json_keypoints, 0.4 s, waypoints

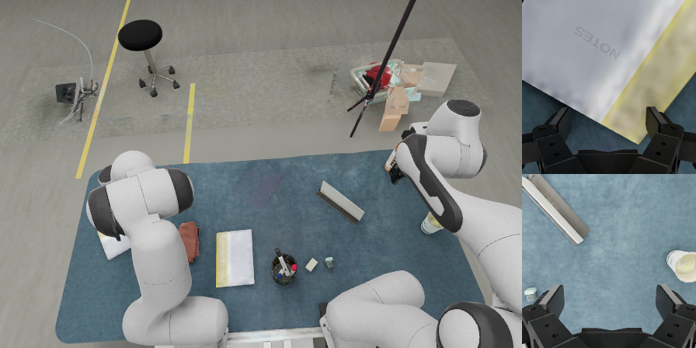R 351 -449 335, 0 0 -100, 2 -100 0, 81. L 462 493 19, 4 -1 -100, 45 89 1, 67. Camera -108 28 1192, 52 -2 -85, -7 -100 -2
{"right": {"points": [351.1, -448.5, 454.9, 350.3, -398.4, 334.7, 352.2, -499.3, 335.0]}, "left": {"points": [456.6, 495.2, 138.4, 481.2, 532.0, 18.8, 442.0, 454.7, 18.3]}}

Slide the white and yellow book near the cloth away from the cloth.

{"right": {"points": [350.9, -449.5, 454.7, 350.4, -399.0, 334.7, 352.3, -500.1, 334.7]}, "left": {"points": [454.2, 494.8, 136.8, 477.7, 531.2, 16.8, 438.0, 454.0, 17.0]}}
